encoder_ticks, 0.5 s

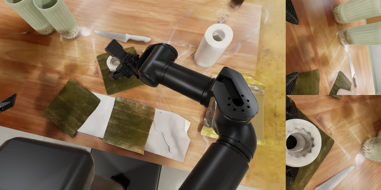R joints 95 -151 -77 -95 -81 33 -2, 478 76 62, 24 59 -77, 92 -39 -1, 74. L joints 47 16 61 -138 22 40 -58, 267 450 150, 76 -29 -59, -36 -93 -1, 95. Camera 184 -157 853, 22 9 -97, 22 -97 -4
3130,325,1171,965,1121,2422,2022,74,2581,2234,2745,474,2299,2508,1386,95

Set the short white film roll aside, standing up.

3071,486,1193,903,1177,2410,2143,50,2581,2234,2745,474,2299,2508,1386,95
